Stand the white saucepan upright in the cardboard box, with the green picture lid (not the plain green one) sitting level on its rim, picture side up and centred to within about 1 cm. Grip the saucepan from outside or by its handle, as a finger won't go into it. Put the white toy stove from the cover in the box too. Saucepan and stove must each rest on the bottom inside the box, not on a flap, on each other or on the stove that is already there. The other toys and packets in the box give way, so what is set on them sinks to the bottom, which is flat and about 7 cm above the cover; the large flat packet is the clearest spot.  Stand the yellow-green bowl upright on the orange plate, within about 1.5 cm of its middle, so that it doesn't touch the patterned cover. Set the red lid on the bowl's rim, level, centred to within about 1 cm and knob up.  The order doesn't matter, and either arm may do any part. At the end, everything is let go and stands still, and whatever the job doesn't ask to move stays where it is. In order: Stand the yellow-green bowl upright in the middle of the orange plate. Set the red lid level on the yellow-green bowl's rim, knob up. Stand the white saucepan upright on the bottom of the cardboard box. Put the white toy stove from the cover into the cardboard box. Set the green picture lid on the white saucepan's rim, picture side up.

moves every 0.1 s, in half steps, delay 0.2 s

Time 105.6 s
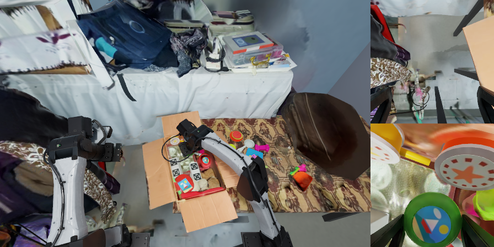C550 R505692366486594531591499542064 L422650337500589545600500500098

R504500502500500500493
R506502501500500500493
R506502501
R506502501
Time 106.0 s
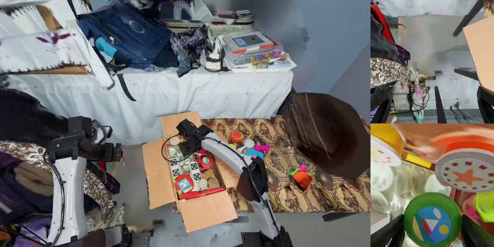C550 R505692366485594532591500542064 L422650337500589545600500500098

R506502501
R506502501
R506502501
R506502501
R506502501500500500515
R506502501500500500515
R506502501499500498511
R507502500
R506502498
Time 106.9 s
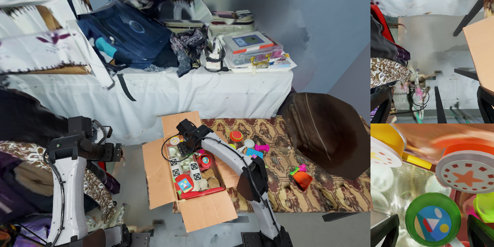C550 R504692366485593532591500542078 L422650337500589545600500500098

R506502498
R508472497503500501500
R508440497506500506500
R513402491510500508500
R519372485513500513500
R539362462511500509500
R556360440508500509500
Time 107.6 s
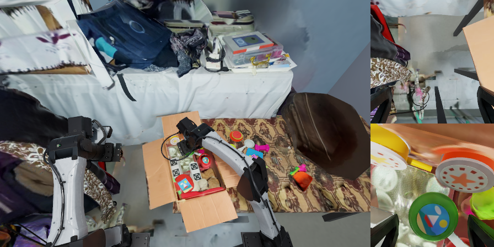C550 R504688367484593534591500542078 L422650337500589545600500500098

R547396449505500504500
R534440465
R520484479
R511500488
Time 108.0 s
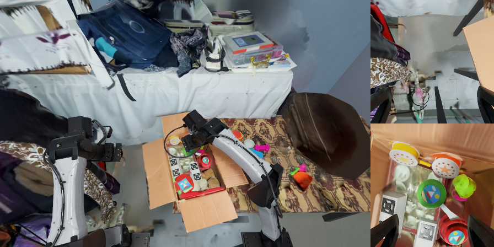C550 R509669361479590539591502542078 L422650337500589545600500500098

R509498492
R507498493
R506496494
R506496494
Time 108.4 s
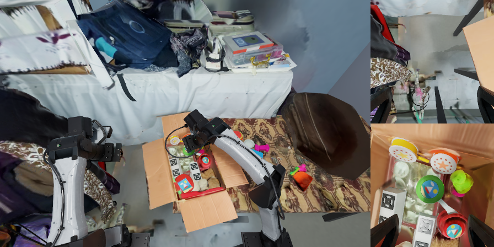C550 R510668360480590538591502542078 L422650337500589545600500500098

R506496494
R506496494
R506496494
R506496494
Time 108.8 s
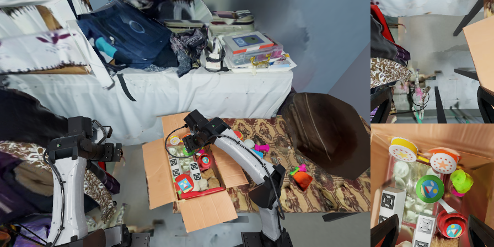C550 R510668360480590538591502542078 L422650337500589545600500500098

R504496495
R504496495
R506496494
R504496495
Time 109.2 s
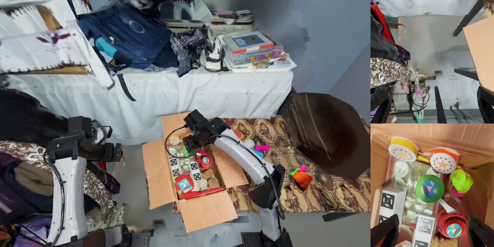C550 R510668360480590538591502542078 L422650337500589545600500500098

R504496495
R504496495
R504496495
R504496495
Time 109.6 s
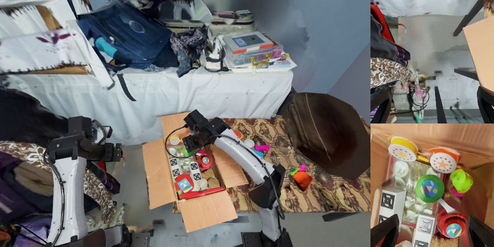C550 R510668360480590538591502542078 L422650337500589545600500500098

R504496495
R504496495
R504496495
R502496496
R502496496
R503494498
R503494498
R503494498
R502494496
R502494496
R503494498
R503494498
R502494496
R503494498
R503494498
R503494498
R503494498
done
